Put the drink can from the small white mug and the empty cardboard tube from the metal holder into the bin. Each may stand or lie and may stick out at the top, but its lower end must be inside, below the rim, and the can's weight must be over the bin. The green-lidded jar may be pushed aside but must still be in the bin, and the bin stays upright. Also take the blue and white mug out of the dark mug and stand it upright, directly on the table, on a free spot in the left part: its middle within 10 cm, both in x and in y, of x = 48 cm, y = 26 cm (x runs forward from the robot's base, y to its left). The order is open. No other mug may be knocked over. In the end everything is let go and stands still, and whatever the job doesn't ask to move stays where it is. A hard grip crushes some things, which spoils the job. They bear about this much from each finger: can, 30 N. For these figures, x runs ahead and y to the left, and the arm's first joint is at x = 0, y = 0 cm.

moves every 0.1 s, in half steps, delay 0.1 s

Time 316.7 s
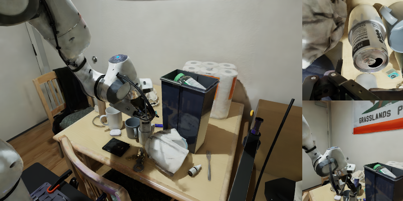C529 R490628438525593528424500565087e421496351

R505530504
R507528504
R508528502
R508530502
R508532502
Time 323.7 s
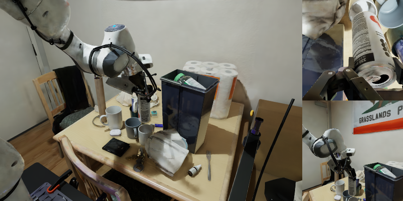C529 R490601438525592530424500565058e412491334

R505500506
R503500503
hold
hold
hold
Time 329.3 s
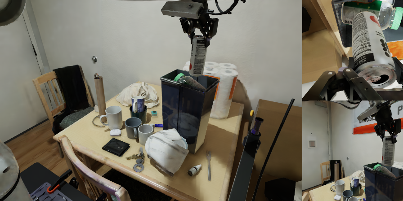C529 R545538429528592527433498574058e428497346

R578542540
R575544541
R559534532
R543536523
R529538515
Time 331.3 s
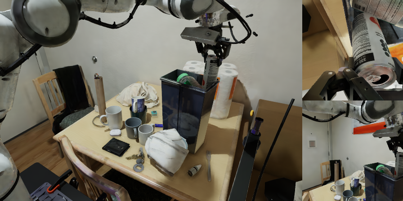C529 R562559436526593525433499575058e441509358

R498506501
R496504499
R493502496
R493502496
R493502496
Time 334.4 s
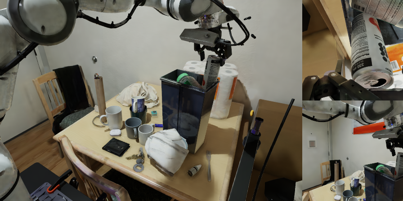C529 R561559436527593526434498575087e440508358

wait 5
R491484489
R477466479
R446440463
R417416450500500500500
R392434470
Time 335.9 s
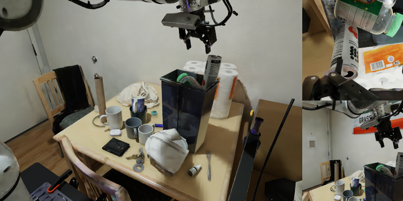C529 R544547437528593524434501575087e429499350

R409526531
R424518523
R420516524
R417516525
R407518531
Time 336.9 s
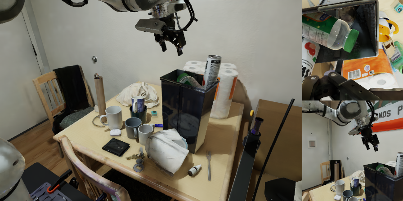C529 R520553452528593524434501575087e421495347

R424520523502496499500
R422524523
R416528529502494501500
R429524521
R432530524501490502500
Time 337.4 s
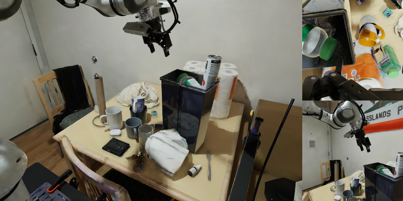C529 R507557460528593524433501574087e418495347

R434538524499486502500
R428546531497484503500
R443540525499486502500
R448550528497480503500
R451560531495474503500
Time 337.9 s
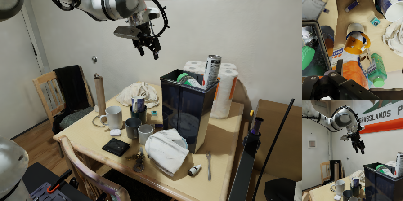C529 R496563466524594523428502569087e416495349

R452568536494468505500
R453580540491462508500
R454586541491456510500
R467568534493464508500
R475568534493460508500
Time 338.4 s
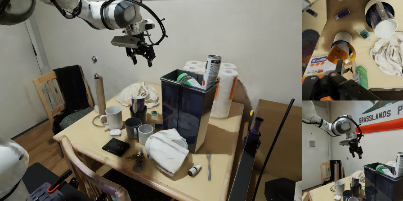C529 R487575471517596520416504554087e417497355

R476570537491456510500
R478578537490450512500
R481584536486448512500
R481588534486448512500
R483588535485448514500
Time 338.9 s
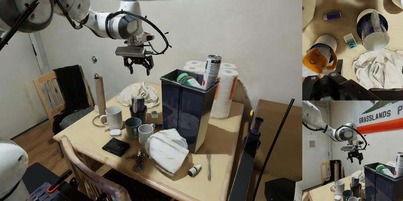C529 R483590477508598515405503530087e421503364

R481586536485448514500
R483582537485448514500
R486558531490460512500
R487550530493466510500
R486542525495468511500
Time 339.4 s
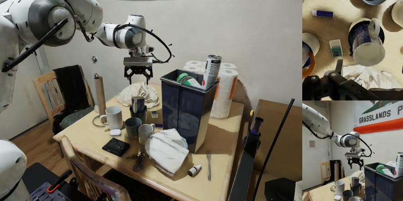C529 R481605482500600506400500502087e426512374

R485538521495470511500
R486534519495474509500
R489526516498480508500
R490522514498482508500
R491518510498484508500
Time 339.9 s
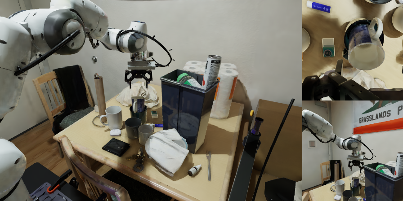C529 R480612485496600501401496488087e429518379

R491516510498484508500
R491516510498486506500
R489518509498486506500
R489518509498484506500
R490514505498488506500
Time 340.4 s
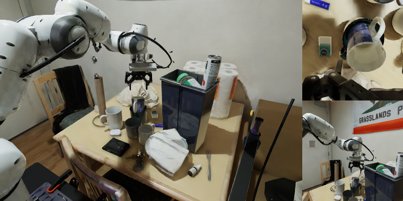C529 R479615486494600499402494482087e430522382

R493508504499490504500
R493502502499492504500
R494500500499494504500
R494498500499494502500
R494500500501494502500
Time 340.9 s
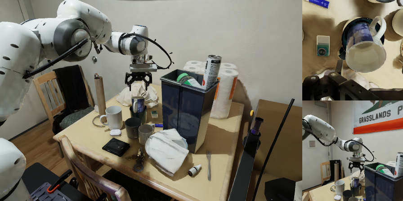C529 R479617487494600498402493480087e431524383

R494500500
R494500500
R494500500
R494500498
R494502498
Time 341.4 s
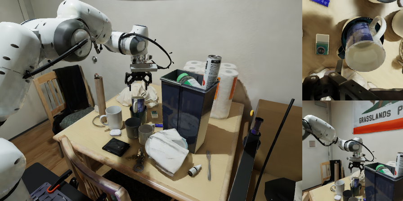C529 R479616487493600498403493477087e431524383

R497502497
hold
hold
hold
hold
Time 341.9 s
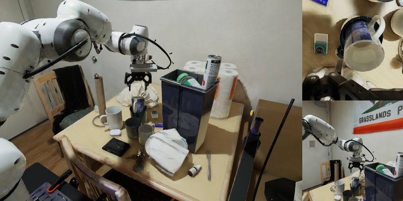C529 R478617487492600498403492477087e431524383

hold
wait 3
R502518501
R501538502
R503556505
R504564507
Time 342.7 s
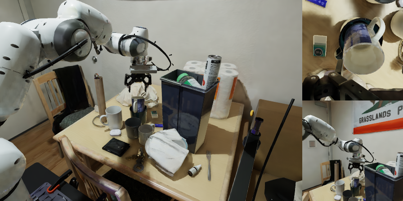C529 R478619486492600498403492477087e431524383

R505562512
R507556512
R506544514
R506530514
R504524514
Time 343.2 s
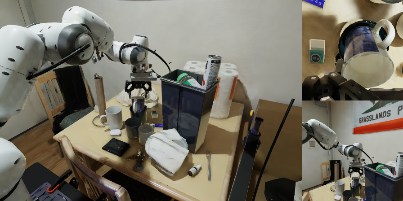C529 R478629486492600497403492478087e432527385

R504522514
R505522512
R505526512
R505528512
R505526512
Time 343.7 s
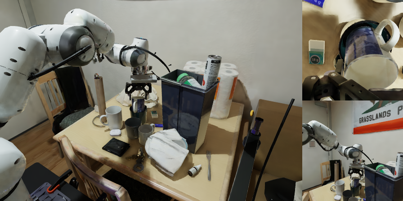C529 R478631486492600498403492478087e432528386

R505520512
R505514512
R505510512
R505508512
R503506511
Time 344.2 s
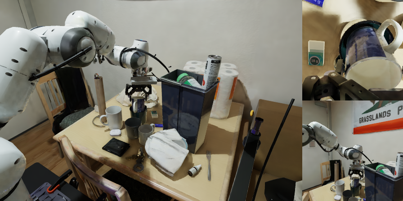C529 R478633486492600498403492478087e432529386

R503506509
R502502509
R502500507
R500498506
R501498504
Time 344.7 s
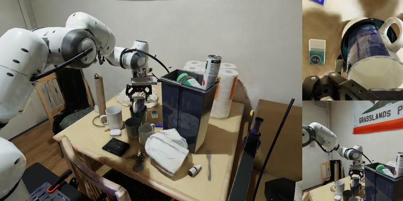C529 R479634487493600499403492477087e432530387

R499500502
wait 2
R499500496
R499498496
R499498496
R499498496
R499498496
R499498496498500499473
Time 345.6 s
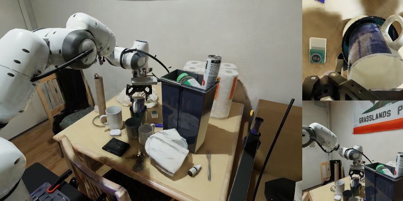C529 R479634488493600499403493477087e432530387

R499498496498500499473
R499498496498500499475
R499498498499500498481
R499498498499500498481
R499498498499500498481
hold
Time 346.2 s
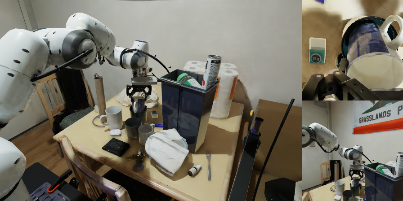C529 R479634488493600499403493477079e432530387

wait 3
R501474498
R500448500
R499404504
R502364509
R484356485
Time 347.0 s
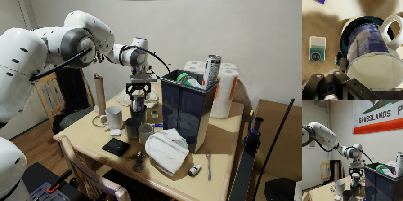C529 R478629488493600497403493476079e431528386

R463366458
R447414432
R438456413
R436486401
R453498421
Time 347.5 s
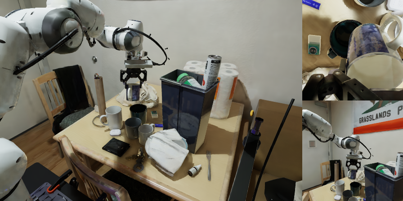C529 R471611482493600497403492476079e427516378

R452498423
R450496422505502497490
R445492417507502498490
R455488432507502496490
R451486433509502497490
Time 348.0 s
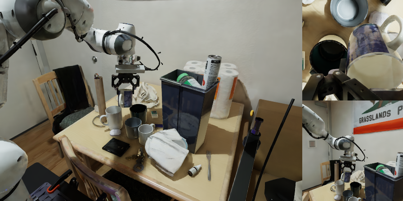C529 R462613468492600495403491476079e421506369

R445488433509504497490
R436490429509504497490
R448488445509504497490
R437488452512506495490
R430488460516508496490
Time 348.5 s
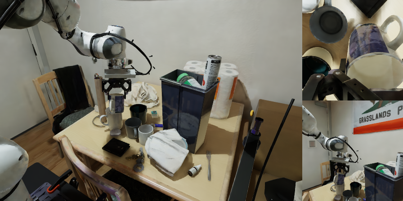C529 R452613456492600495403491477079e416499358

R418490461518510497490
R432488469516508496490
R426486482520510497490
R420484495521514498490
R410486502526518497490
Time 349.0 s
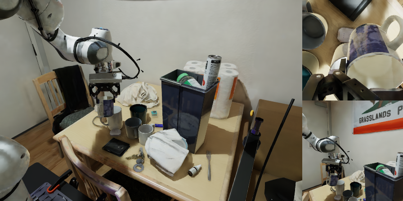C529 R439615450494600500402494480079e410494349

R426486503521514498490
R424486509523516499490
R423484519525518499490
R415486527528520498490
R430484523523516499490
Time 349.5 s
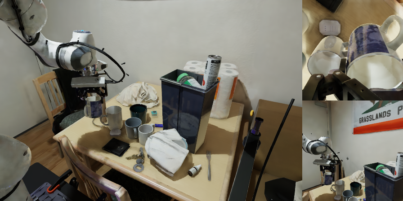C529 R424616451496599511401497488079e406492344

R429492523523516499490
R430500525523516499490
R425508528526518497490
R436530525521516498490
R449552522520512497490
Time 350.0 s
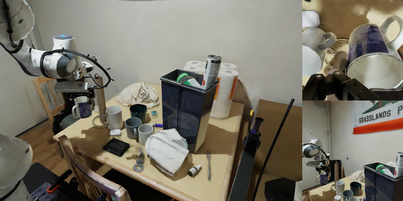C529 R409618454498598521400499496079e403492343

R466562523515510498490
R482576524511506499490
R493584525510504501490
R496576526508504502490
R501572525508504502490
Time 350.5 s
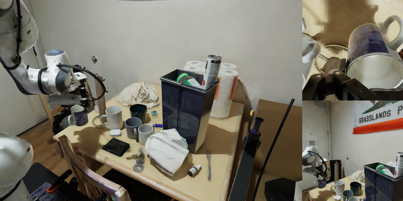C529 R404632454501597526400501500079e404494351

R500562527508502500490
R500552529508502500490
R497542530508502500490
R497530530508502500490
R499522533508502500490
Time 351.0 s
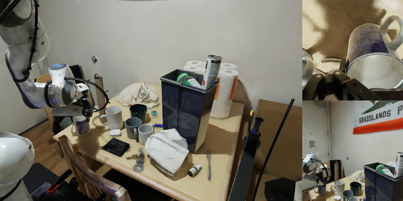C529 R404645453501597525400501501079e405499362

R499516533508502502490
R501512532510502503490
R501510532510502503490
R502512530508502500490
R502512530508502500490
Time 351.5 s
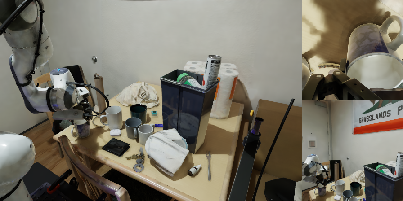C529 R404649453501597525400500501079e405501366

R502506530508502500490
R500504527508502502490
R499504525506502502490
R499504523506502502490
R499504523506502502490
R499504523506502502490
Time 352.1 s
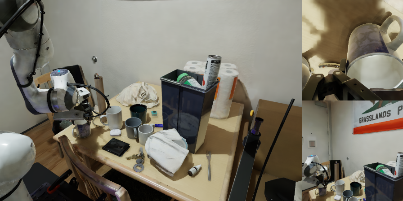C529 R404650454501596527400501501079e405502367

R500504521
R500504515
R502504507
R502504501
R503504497
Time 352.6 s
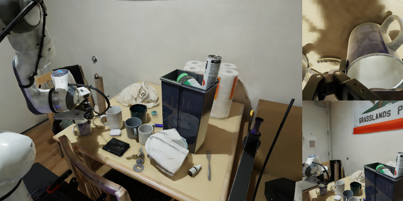C529 R404650457501596529400500502079e405503369

R502504494
R502504494
R502504494
R502504494
R502504494
R502504494
R502504494
R502504494498500499514
R502504494498500499508
R502504494498500499509
hold
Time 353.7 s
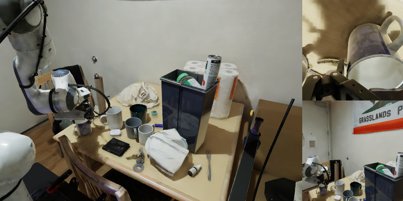C529 R404651457501596529400500502086e405504369

R499490504
R498484508
R498482508
R498484506
R497486503
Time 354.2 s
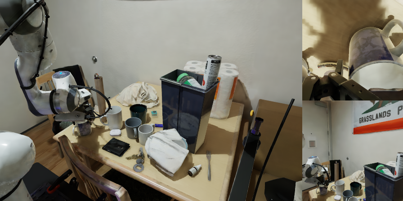C529 R404652457501596528400500502087e405504370

R498490501
R497494497
R497498495
R498500493
R500502492
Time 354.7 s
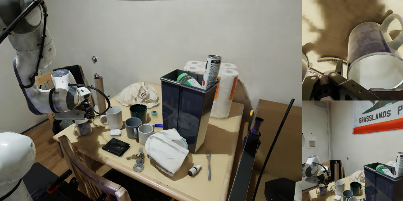C529 R404650458501596529400500502087e405504369

R500502492
R502502494
R501500496
hold
hold
hold
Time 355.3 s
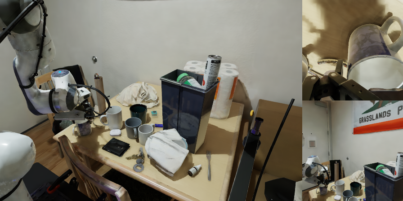C529 R404651457501596529400500502087e405503369

hold
R499478496
R498456491
R500418485
R500386479501500502500
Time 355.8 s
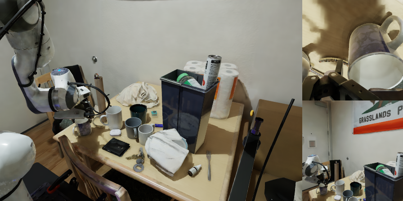C529 R404648457501596528400501502087e405502366

R516364490506496502500
R531354501510490501500
R548358521515486500500
R558368536519484499500
R561378547519482499500
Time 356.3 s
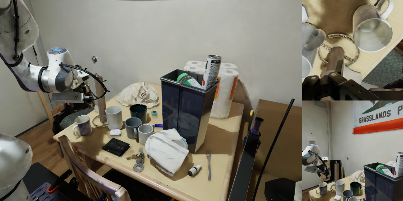C529 R407623458499594533400499500087e404493348

R562384558519482499500
R561384568521482500500
R564384573521482500500
R564388573521482500500
R562392571518482501500
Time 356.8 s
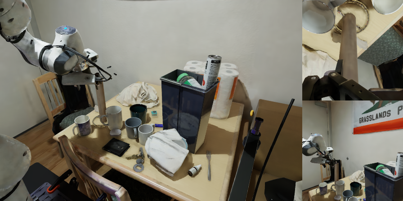C529 R418600467495589545400499491087e403491338

R553414560515484500500
R543434552513486500500
R528464538509490498500
R519486527504494499500
R513500520
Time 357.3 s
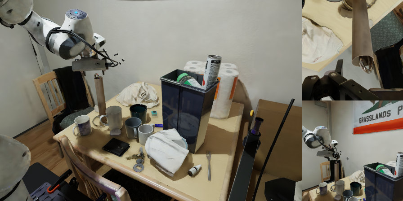C529 R425586474492585552401500485087e403490336

R511504518
R513504519
R513504519
R511504518
R508506515
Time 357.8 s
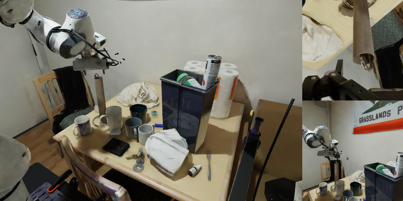C529 R426585475492585552401500484087e404490336

R505506512
R500504508
R499502504
hold
hold
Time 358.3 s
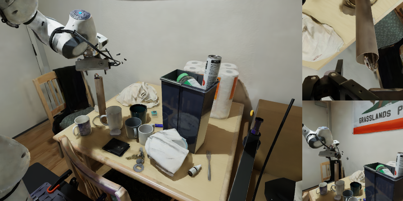C529 R427586477491585552401500483087e404491339

R501498498
R501498496
R501498496
R499498496
R499498498
R499498498
R499498498
R498516508
R497536518
R496554528
R496564534
R497562537
R497552537
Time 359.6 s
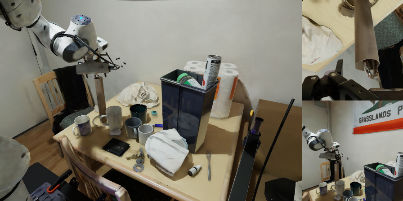C529 R426592479491585551401499483087e405492342

R497540537
R499526531
R498520529
R496518526
R496520526
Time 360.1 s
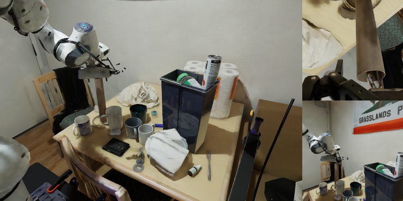C529 R426598482491585551401499483087e407493348

R496522526
R496524526
R497522524
R498518520
R499512518
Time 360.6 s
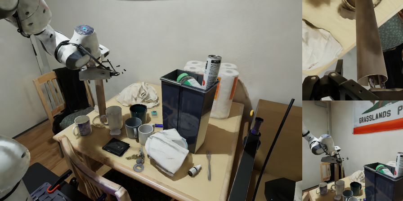C529 R426600483491585551401499483087e407494351

R497508516
R497506516
R498506514
R498508512
R500506508
